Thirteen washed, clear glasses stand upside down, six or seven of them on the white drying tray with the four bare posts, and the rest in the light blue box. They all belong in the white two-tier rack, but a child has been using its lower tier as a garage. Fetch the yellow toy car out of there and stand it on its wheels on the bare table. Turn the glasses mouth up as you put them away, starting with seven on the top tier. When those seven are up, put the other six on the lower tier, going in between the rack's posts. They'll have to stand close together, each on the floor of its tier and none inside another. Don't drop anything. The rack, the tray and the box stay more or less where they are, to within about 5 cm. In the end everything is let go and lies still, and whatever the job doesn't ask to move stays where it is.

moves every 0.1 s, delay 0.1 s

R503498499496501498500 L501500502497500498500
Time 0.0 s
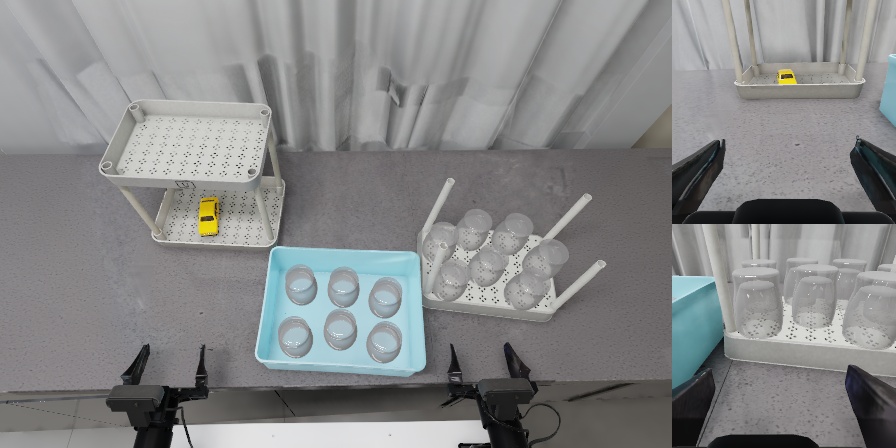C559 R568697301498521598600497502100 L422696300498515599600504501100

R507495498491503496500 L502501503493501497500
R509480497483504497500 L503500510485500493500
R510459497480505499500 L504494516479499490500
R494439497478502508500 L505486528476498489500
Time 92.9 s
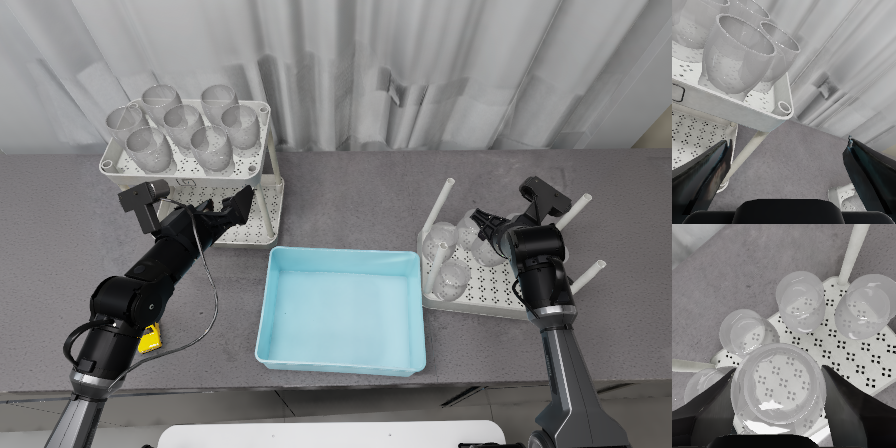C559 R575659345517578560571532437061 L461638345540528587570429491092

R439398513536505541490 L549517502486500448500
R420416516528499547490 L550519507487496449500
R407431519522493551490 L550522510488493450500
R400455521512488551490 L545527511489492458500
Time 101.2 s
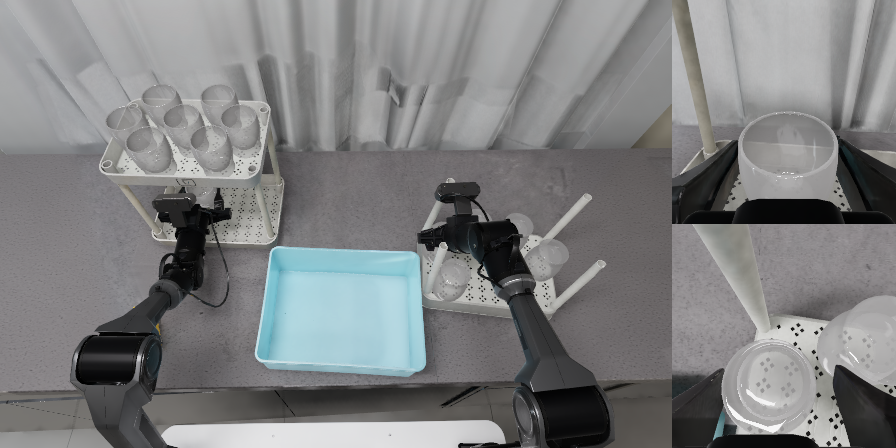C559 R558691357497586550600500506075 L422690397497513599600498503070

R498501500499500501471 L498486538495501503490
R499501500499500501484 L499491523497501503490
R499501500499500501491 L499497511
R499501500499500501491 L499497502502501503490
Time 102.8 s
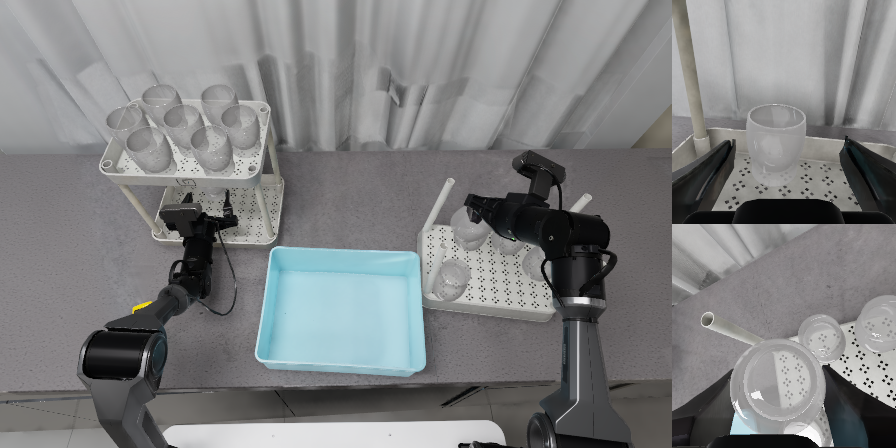C559 R567651349488572568586542471061 L427689382498501600599489502083

R438415500532510541490 L535464424511516469500
R415441505525500543490 L543466429504523460500
R405460507519493543490 L550469434499529455500
R404478509514491540490 L554471445493532452510
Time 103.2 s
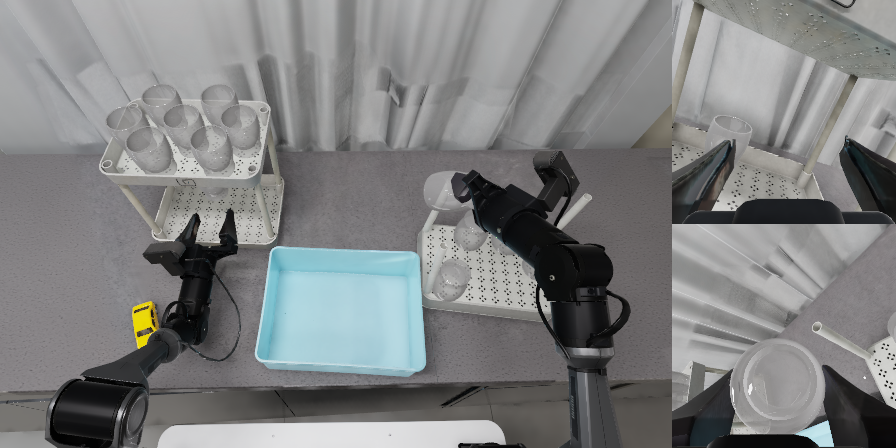C559 R543634349468545583559579480061 L439673360515485598584449480083

R406486509512491538490 L555475453488533451510
R411496510512493535490 L555477461482534453505
R416504511512496534490 L555480467478534455500
R425513510511499531490 L552483474477531460500
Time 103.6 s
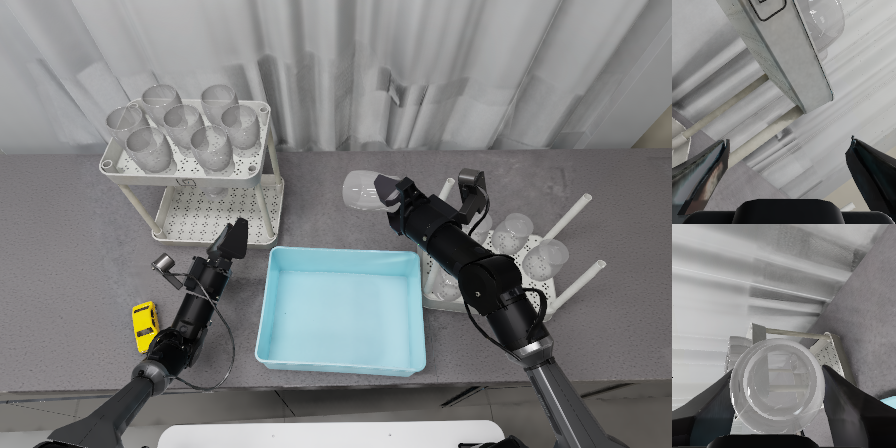C559 R510640350446527580530595489061 L458659346540477589530412463093

R432516507511501528490 L550483480478528465500
R452507504511502522490 L536490488482520475500
R468496501510503517490 L524497494486513485500
R487480500510503512490 L511506499490506494500
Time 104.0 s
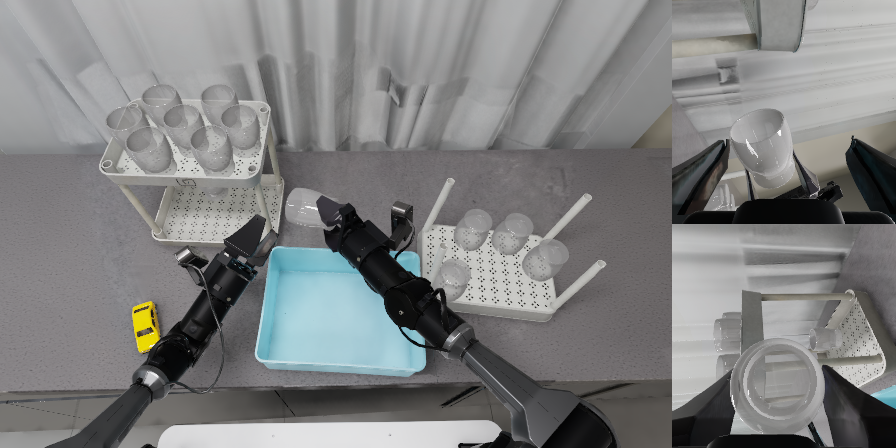C559 R489656351441517579511599487061 L471649340555472579488404474093

R498468500511503509490 L504511501492502499500
R504465500511503507490 L501514503493499501500
R505465499511502506490 L500514503494498502500
R504466499510502505490 L499514504494498502500
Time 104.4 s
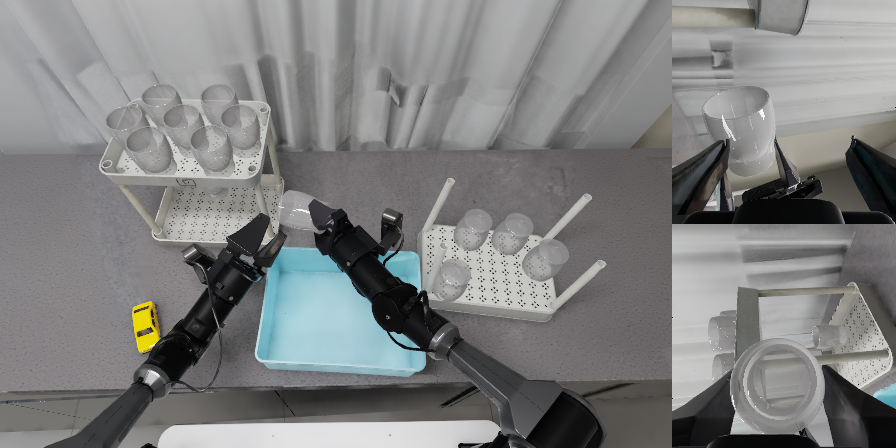C559 R488656351442514580507599488061 L473649340557472578485404477093

R504467499510502505490 L497514505495498502500
R503470498509501504490 L497511504496498502500
R503474498508501504490 L497508502497498501500
R502481498505500502490 L498507502497499501500
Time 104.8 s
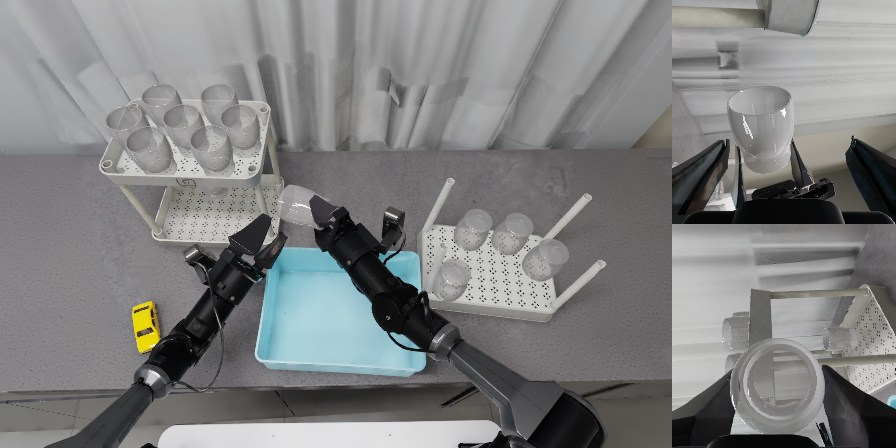C559 R488650351443506582503600495061 L473651341556476580487403480093

R501491499 L499505500
L500502499
R499502500
R500503501
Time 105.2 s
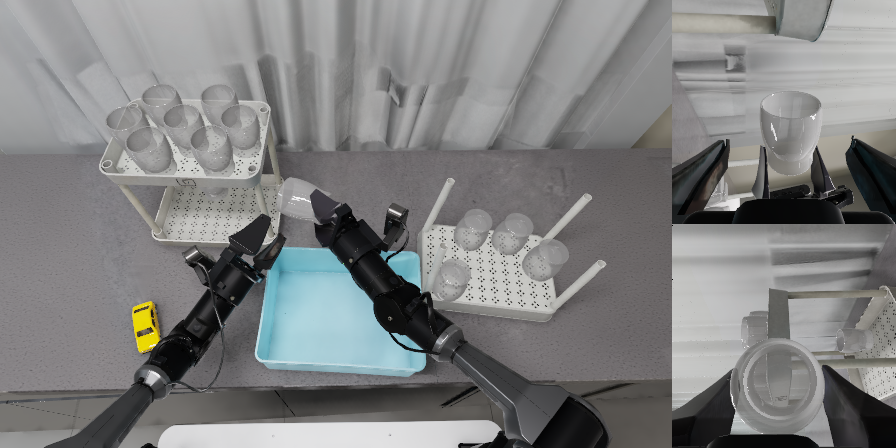C559 R488648351443504582503600497061 L473652341555477580487403481093

R500503501
R500503501
R500503501
R500502501
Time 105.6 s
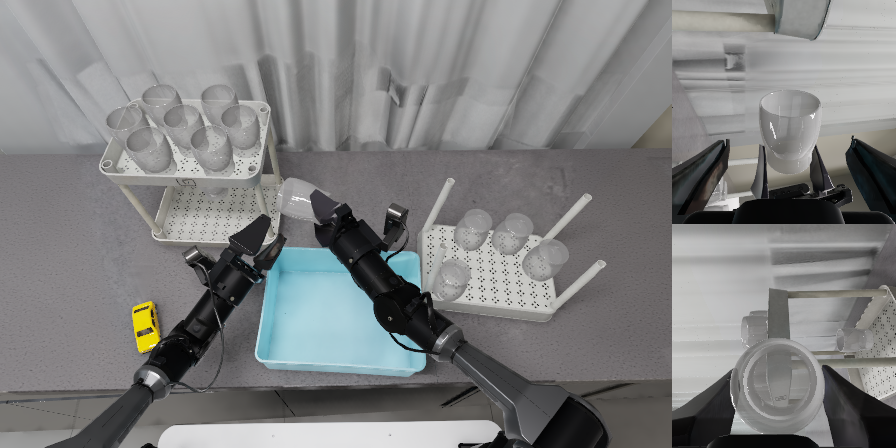C559 R488648351442504582503600497061 L473652341556477580487403481093

R500502501
hold
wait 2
L505497508
L510494516500499500500
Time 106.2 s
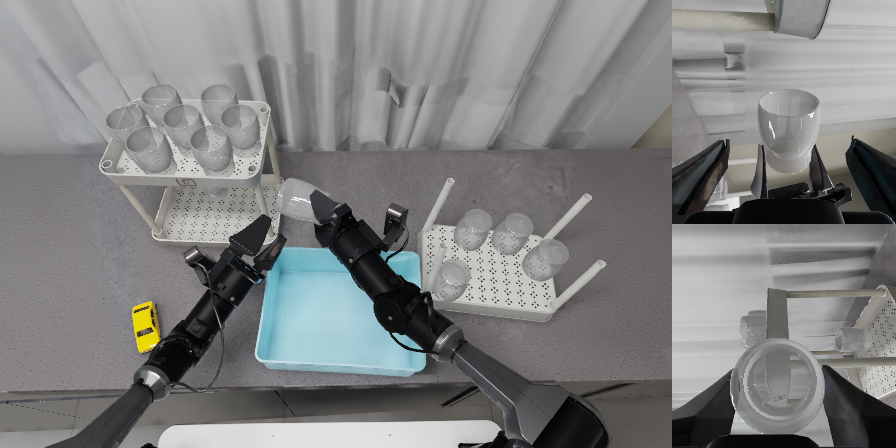C559 R488648351442504582503600497061 L473652341556477580487403481093

L516489525
L521487531500498500500
L520487530501498499500
L518487527
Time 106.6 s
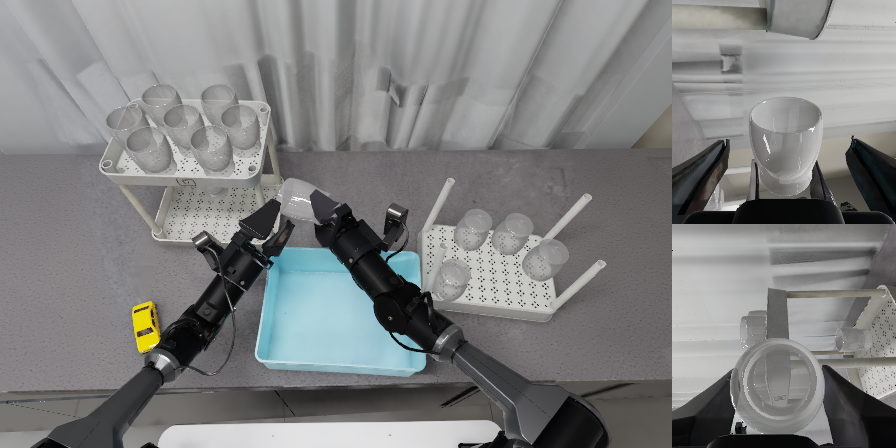C559 R488648351442504582503600497061 L478648349555477581487403481093

L513490519
L510491513
L507493507
L505494503
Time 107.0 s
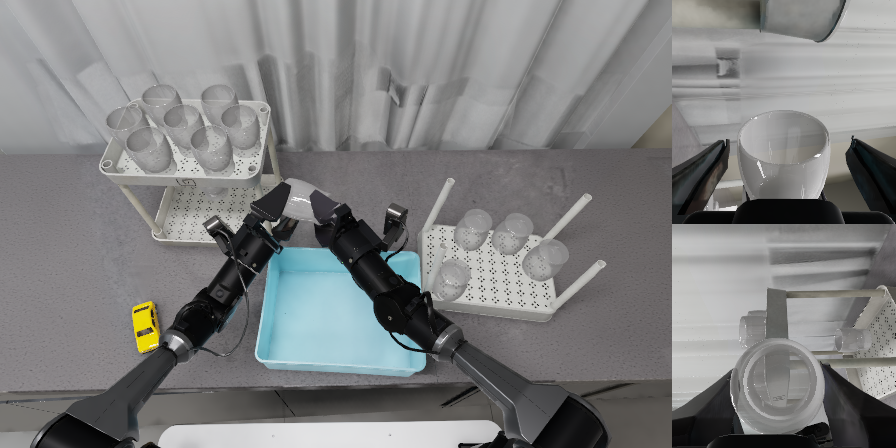C559 R488648351442505582503600497061 L481647355554477581487403481093

L504495501502500500469
L503495501502500500469
L503494500502500500482
L503492500502500499493
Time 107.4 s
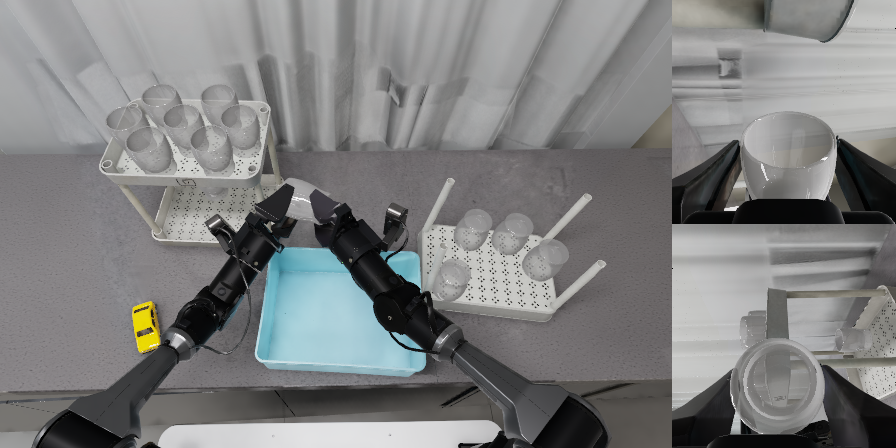C559 R488648351442504582503600497061 L481648355554478581487402482069

L503493500502500499493
L502493499502500499493
R497509498497499499521 L501485496505500498490
R494517497495498497521 L500477493507501496490
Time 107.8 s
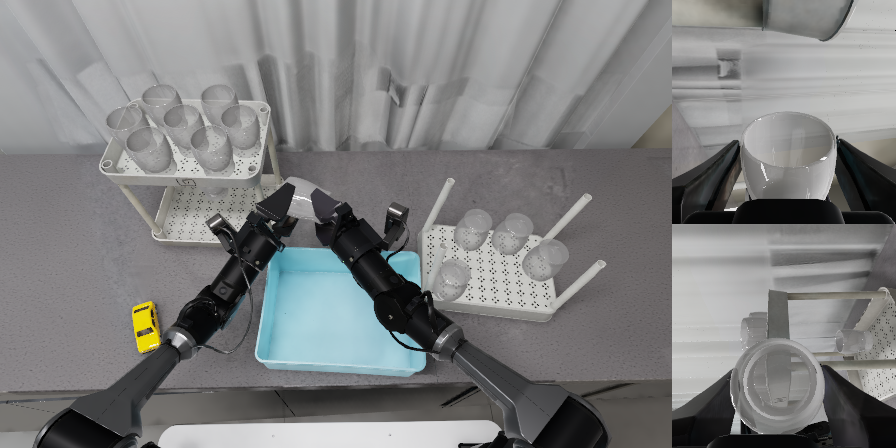C559 R489648352443504582503600497073 L482647355553478582488403481069

R499517495495498497514 L494478496507501496490
R504516492496498497500 L487479500506501495490
R511517487495498496500 L483481495506502496490
R516518484496498495500 L481483491506503497490
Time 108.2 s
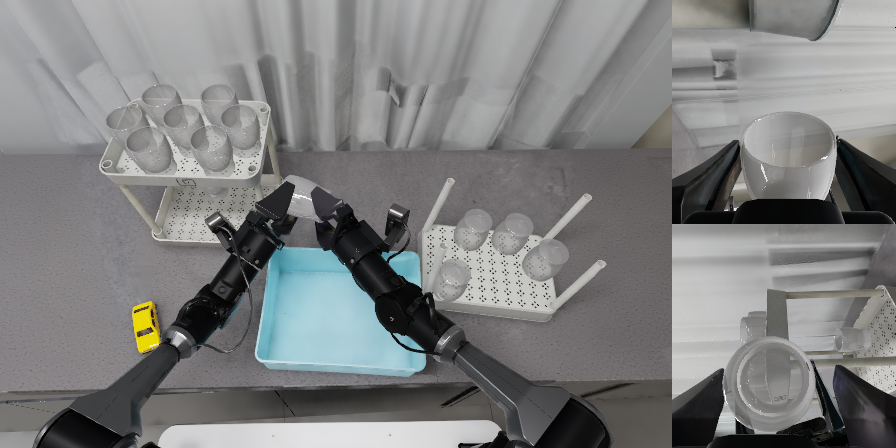C559 R491648349442505581503600496081 L479646356554475581488403478069

R524514480498497484500 L483486484506505498490
R529511477500495474500 L485488478506505498490
R543502479501496464500 L483490471507506500490
R556495482501497459500 L479493466508505502490
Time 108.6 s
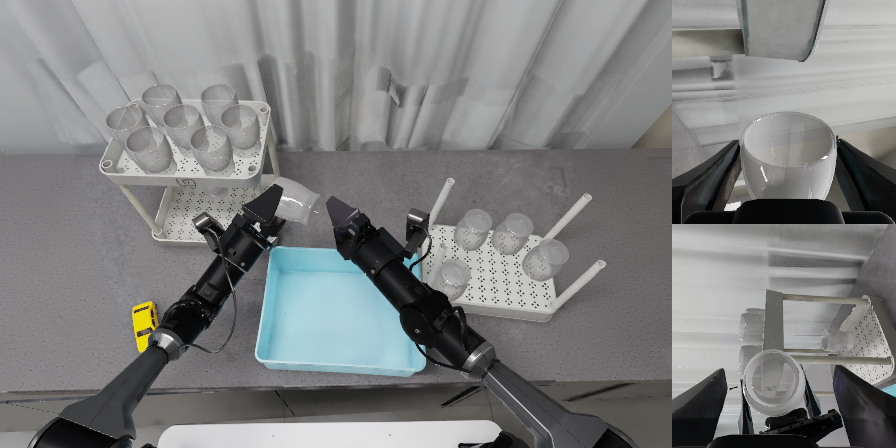C559 R500646343441514580523597500081 L476646352558474578490404476069

R572493490498502456500 L465504463512501513490
R581492495496506456500 L453514463515496522490
R588507501489512458500 L442527477518488535490
R593522507483516459500 L437537491520482544490
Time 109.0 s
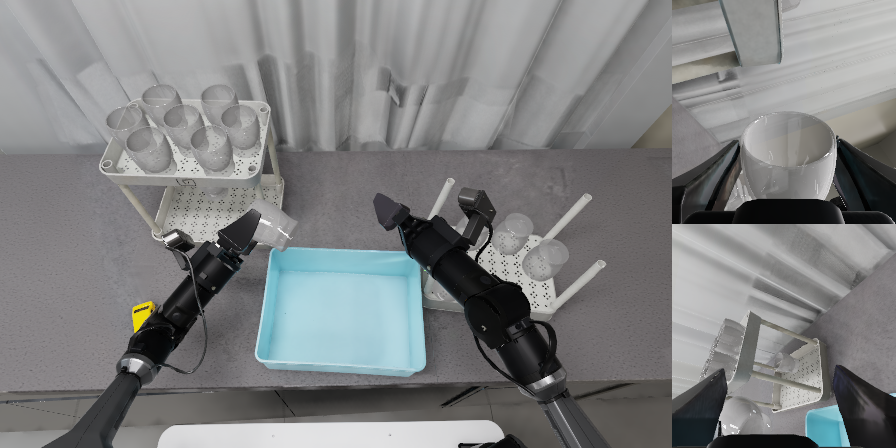C559 R532636342463537585568573498081 L460652341562480576522411459069

R591543510475520464500 L436544506519480548490
R587558512469522469500 L435547515518480549490
R578575517466522472500 L434549522515481550490
R571583519464522473500 L432553527513482551490
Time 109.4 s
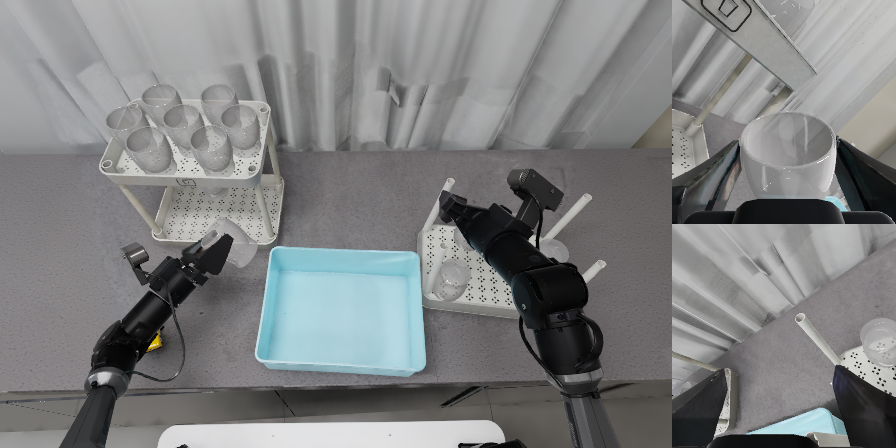C559 R557644345496559580585545471081 L443665343556496583568446451069

R554584521467518473500 L435549528510485546490
R542582522470515473500 L438543528509487542490
R528566515477511478500 L452531521506489529490
R518552508482508484500 L464521515504492518490
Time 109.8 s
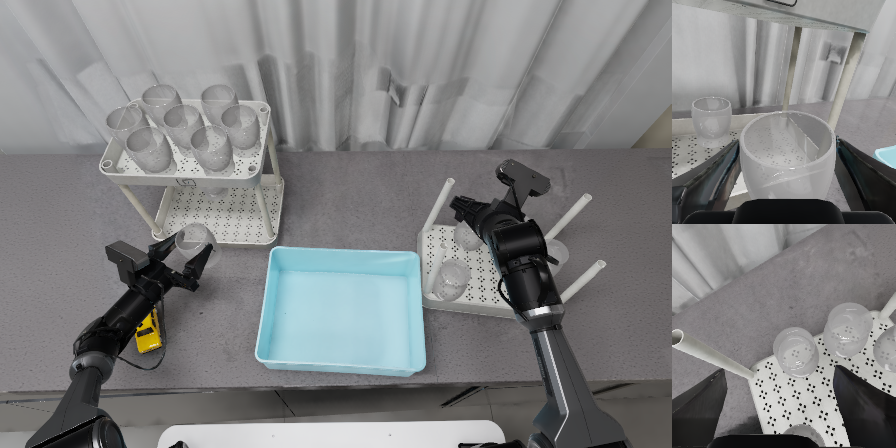C559 R571666354526575561587510451081 L426680350546512588589494454069

R513534499487506490500 L476510510502493507490
R512524493489505494500 L484504506501494501490
R511519490491505495500 L487501504500495498490
R510517489491505496500 L488501504499495497490
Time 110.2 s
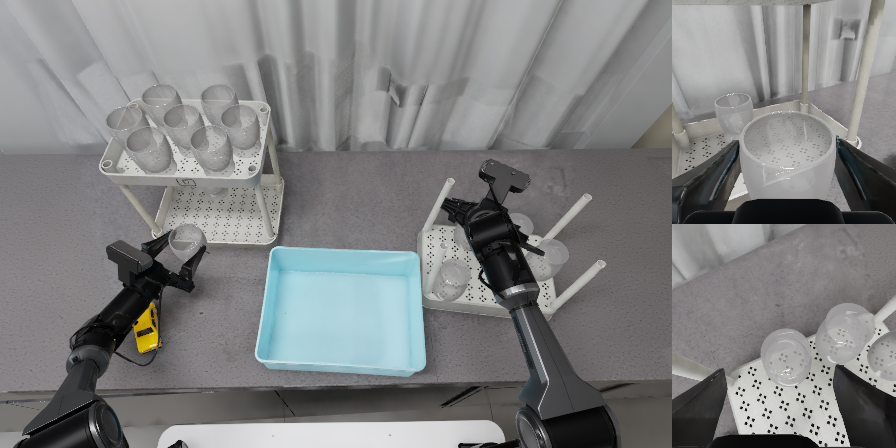C559 R571670356530575559587504451081 L423682351545515588589503454069

R510517489491505496500 L488501504499494496490
R510518489491505496500 L488501504499494496490
R508515491492504497500 L489501503499495497490
R506512493494503498500 L492501502499496497490
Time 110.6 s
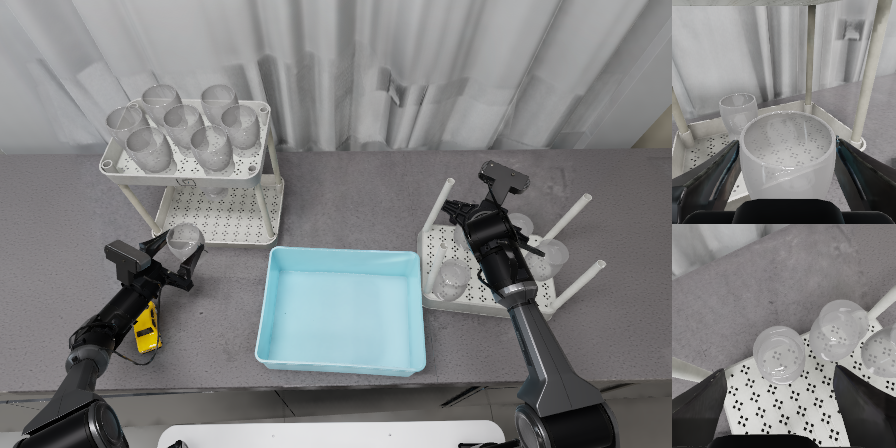C559 R573672355533577554586500448081 L421682352542514590590502457069

R504508495496502499500 L497501501
R502505496
R501502498
L501502499
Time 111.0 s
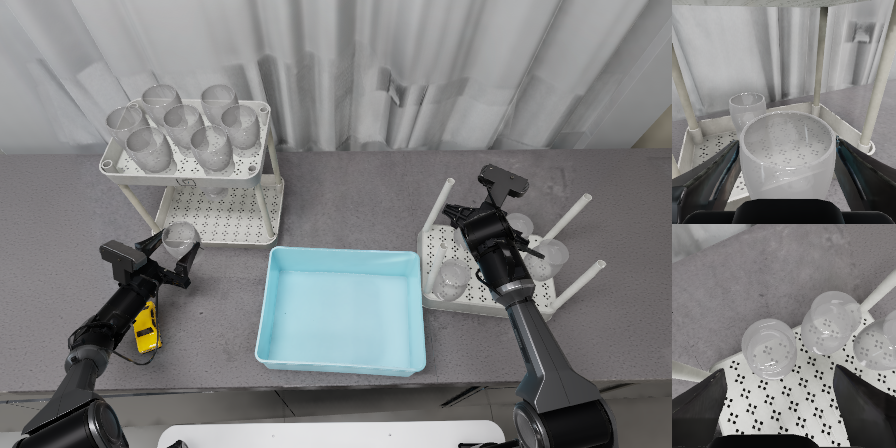C559 R574674354535578551585497447081 L419682352540514591591500460069

L501502499
hold
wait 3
R501504508502499500500 L506497508502502499490
R503508515504498501500 L512495517503503497490
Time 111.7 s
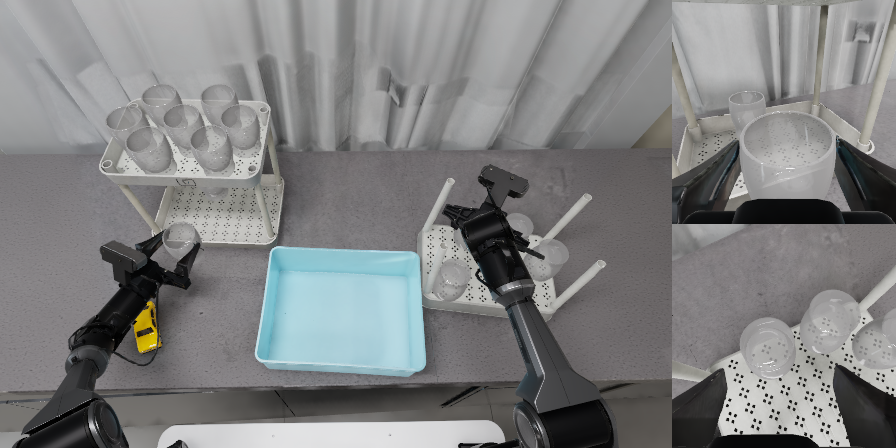C559 R574674354535579551585497447081 L420683352540514591591499460069

R505517523506497501500 L525490539507505493490
R507523529508497501500 L535483556510507491490
R507526526507498501500 L541485566510506492490
R506525521505499501500 L544488567509505493490
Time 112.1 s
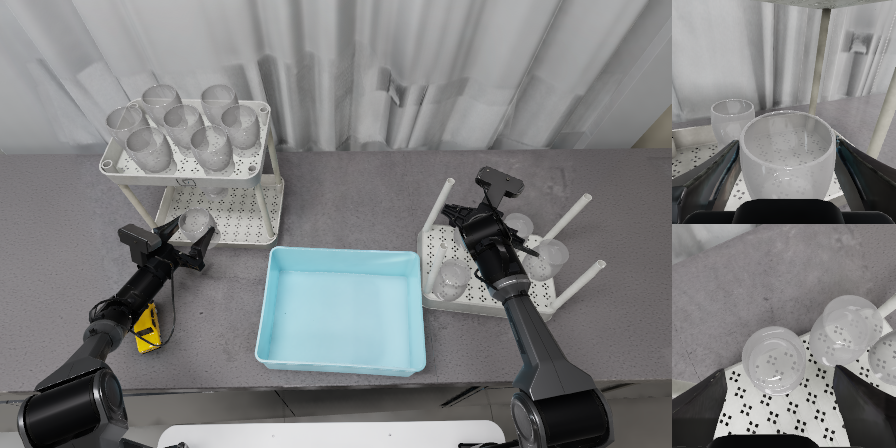C559 R575684361533576556586500449081 L430685372546506588588491454069

R506520515504499501500 L543490562507502498490
R505517511 L542490558505500502490
R504511508502500501500 L539486550504499507490
R503506506 L537480545504498509490
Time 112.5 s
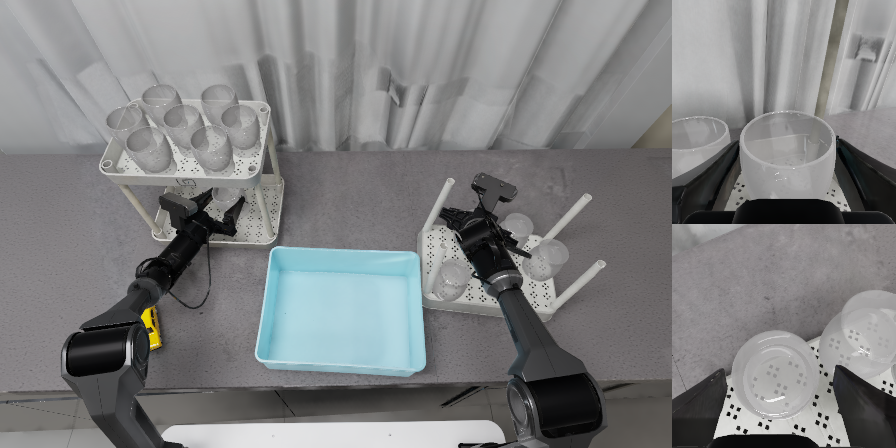C559 R577691364533576556586499450081 L442691392545508589589491456069

R503501504 L534478536505498510490
R502497503 L532478529506499511490
R502496502503500501471 L524483516507500508490
R501495502503500501471 L517488507508502505490
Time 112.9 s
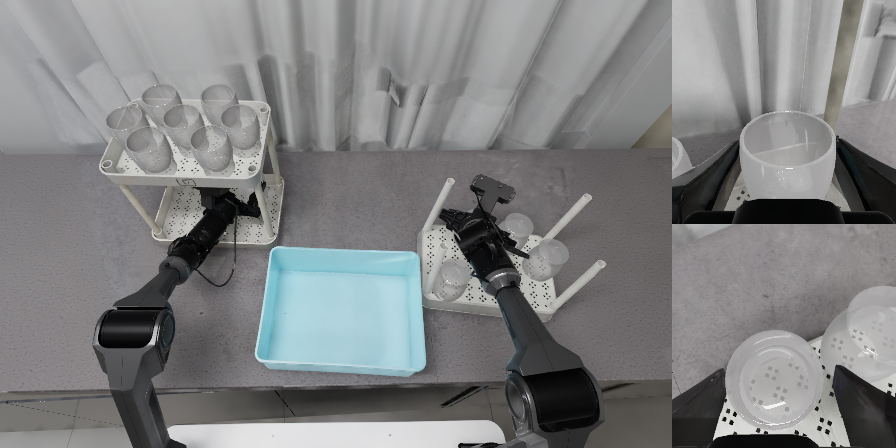C559 R577692365533576556586499450065 L450696402541514590591497459069

R502495502503500501484 L511484501509503503490
R502495501502500501491 L509483499508503502490
R502495501502500501491 L509483498507503502515
R501495500502500501491 L508482497506503503515
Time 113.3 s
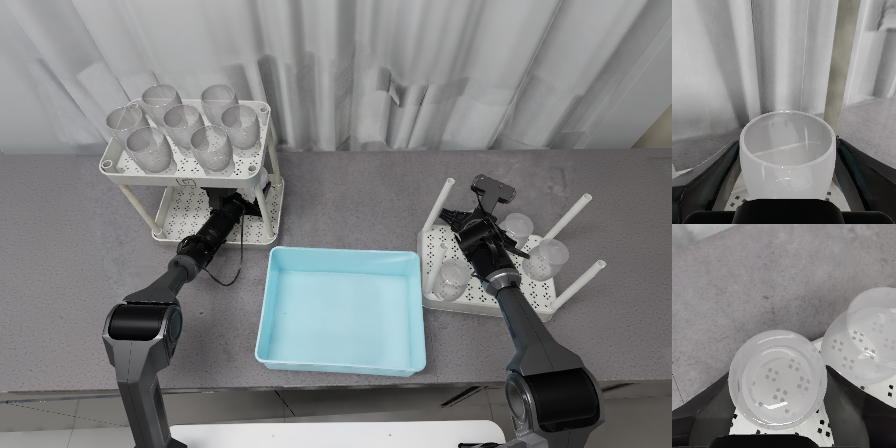C559 R578692365533576556586500449062 L450698403541511591591498459078

R500496500 L508482496505503503510
R499496500 L509477496506504503500
R499496500 L509477496506504503500
R499496500 L509476496506504503500
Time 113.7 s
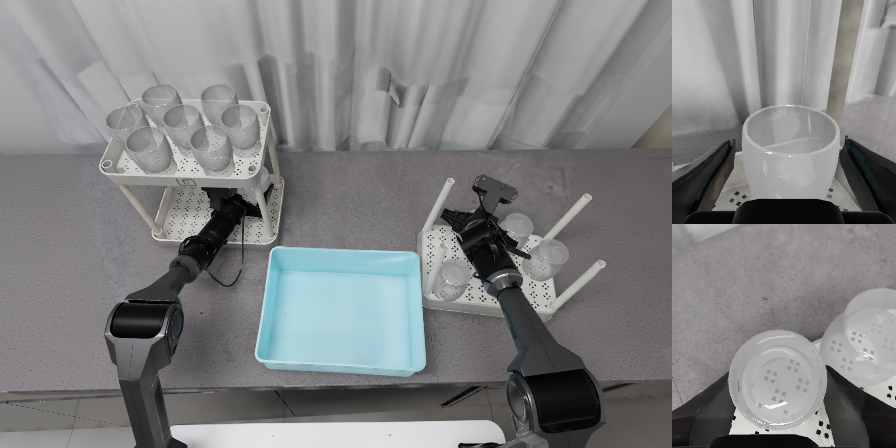C559 R578692365533576557586501449062 L450699403541512591591498459083

R499496500 L508478496505503503500
R499487501 L500484493502501503500
R500478502503499499490 L491494490498499503500
R501466498502499499490 L483498482497499501500
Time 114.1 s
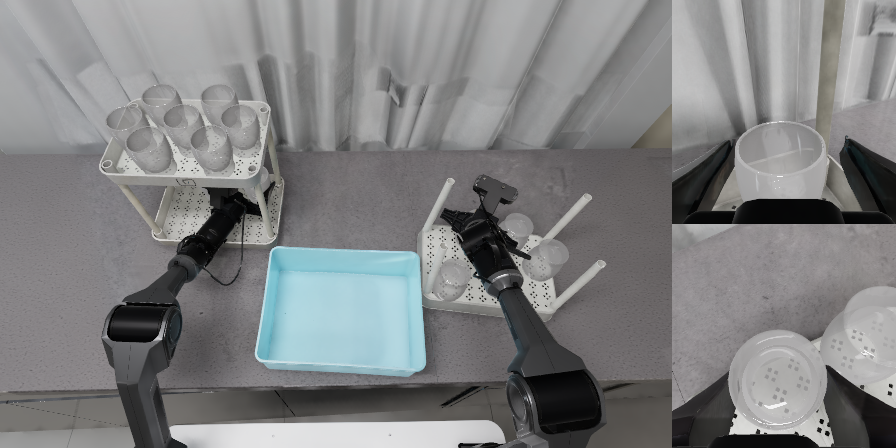C559 R577689365532576557586501449062 L452693400543510590590503456083

R502458493501499500490 L479501476497499498500
R499450481500497504490 L469496466499498490500
R497445471500495507490 L464488458501497484500
R482439469503492510490 L458482447502490478500
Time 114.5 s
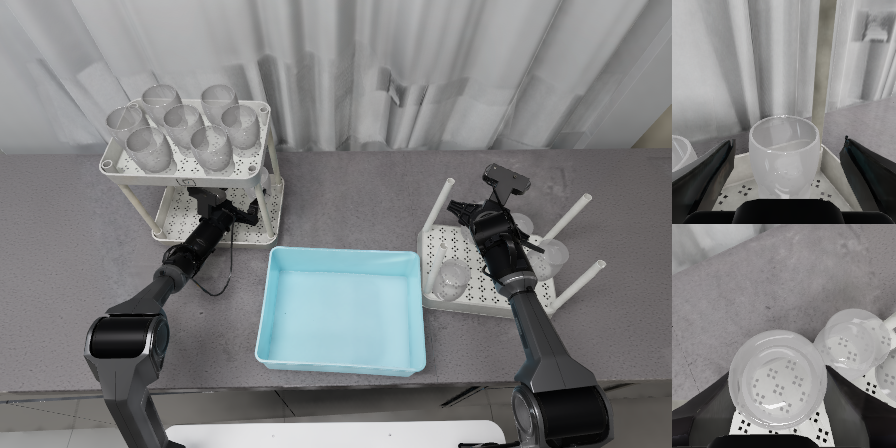C559 R577676359528577557587505451062 L445690390543507590590497457083

R468435472505490513490 L454479439502483474500
R449436483510489519490 L467475432500479470500
R435439493513489524490 L482474428498478468500
R419444505514492535490 L510475433493484464500
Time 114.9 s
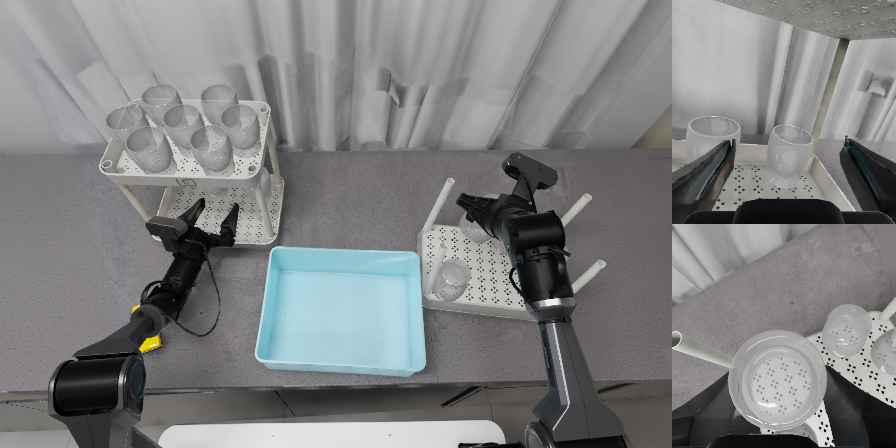C559 R566655351509575565589524460062 L435677368524493597592469475083

R408446513514495544490 L530479439490490460500
R400454518509499553490 L549482456483499455510
R396462521504502559490 L561484470479506453510
R396481522495505564490 L572483482474512454505
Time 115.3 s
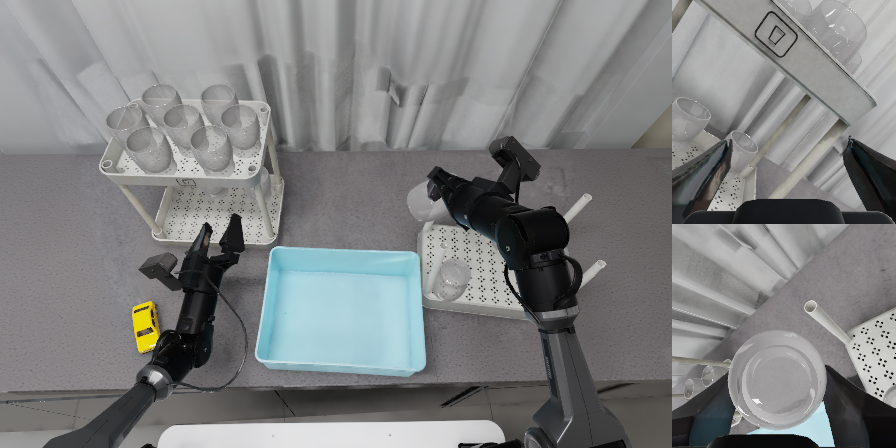C559 R533640353470563571560571462062 L452659349512492599558420487092

R397494521489507566490 L582479489473517456500
R409509516483509562490 L586479493473521461500
R420519512479510557490 L588481495475524466500
R443515508483508543490 L574491499481521479500
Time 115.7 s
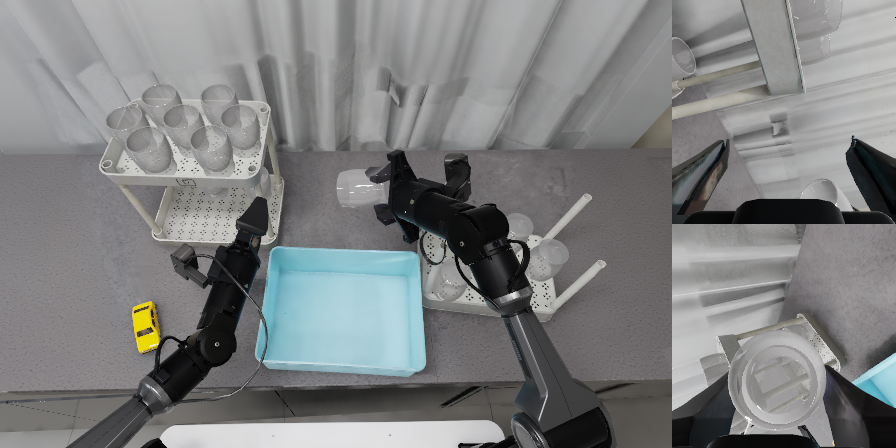C559 R506648356444553564507580440062 L473642345527503596506400501093

R461507506489506531490 L561504503486518489500
R478494505496504519490 L544517504491514500500
R486485504501503513490 L535523504494512505500
R490483504503502510490 L531524502497511508500
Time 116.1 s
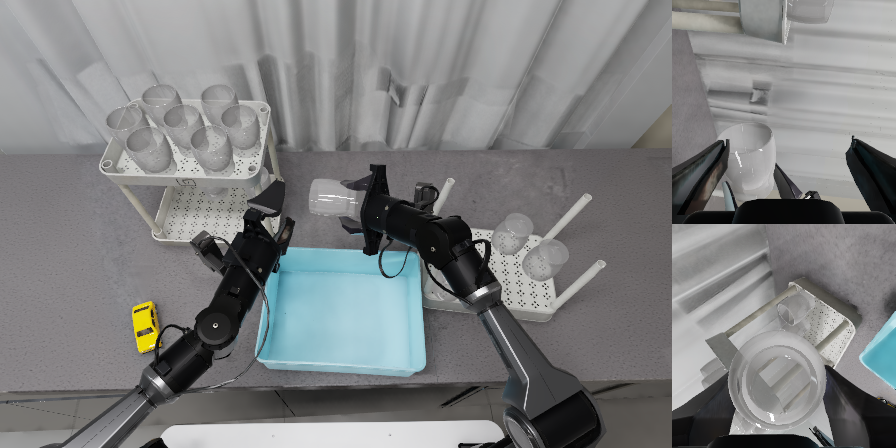C559 R501652356440551562493574433062 L479639346532505595493401508093

R491484504503501508490 L529523502497510509500
R492484503503501508490 L529523502497510509500
R492484503503501508490 L529523502498510509500
R493486503503500506490 L525519501498510507500
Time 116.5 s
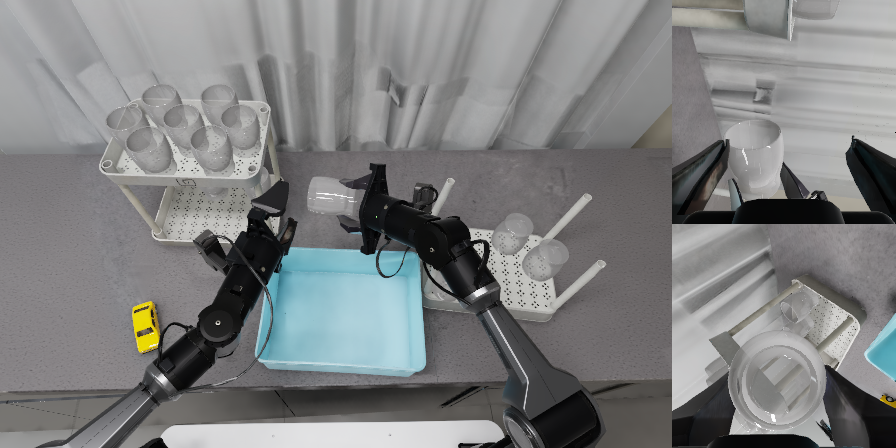C559 R500650357439548563490574434062 L481642347533508594498400509093

R495490502502500504490 L519512498499508504500
R497494501 L512506497499505502500
R499497501 L504502499
hold
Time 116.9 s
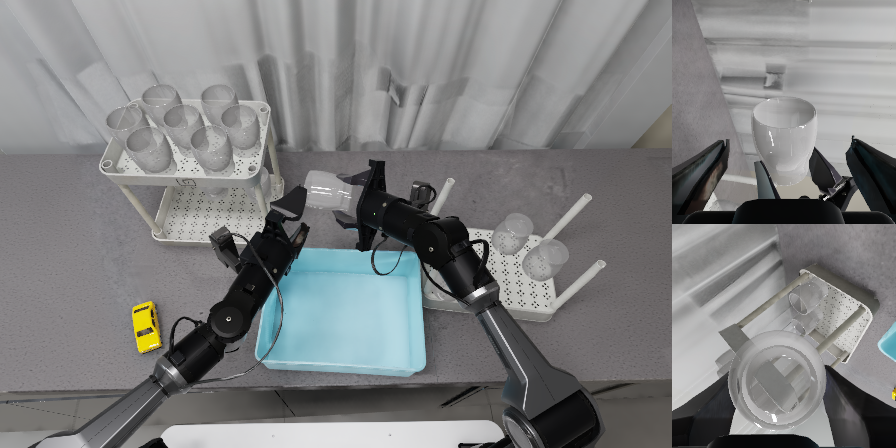C559 R498648357437545564487575435062 L486645347540510591502401510093

hold
hold
hold
L502500508
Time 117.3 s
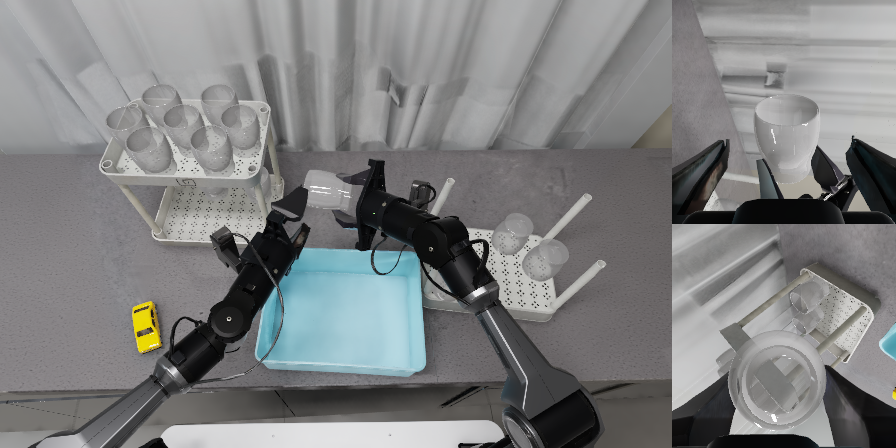C559 R498648357437544564487575435062 L486645347540511591502401511093

L505499516
L508498524501500498500
L508497529
L507496528
